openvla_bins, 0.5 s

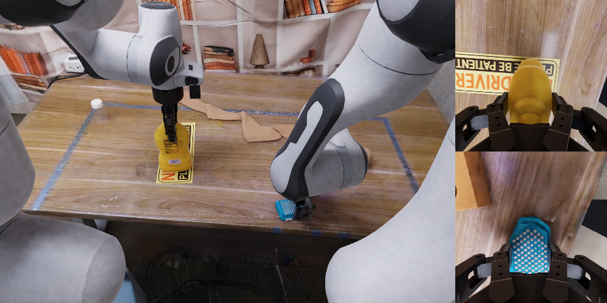R 177 146 873, -3 71 70, 22 69 -69, 41. L -148 -59 890, -3 71 70, 10 70 -70, 54. Camera 731, 3 -71 -70

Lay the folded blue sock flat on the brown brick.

129 99 100 128 128 128 2 128 128 128 128 128 128 42
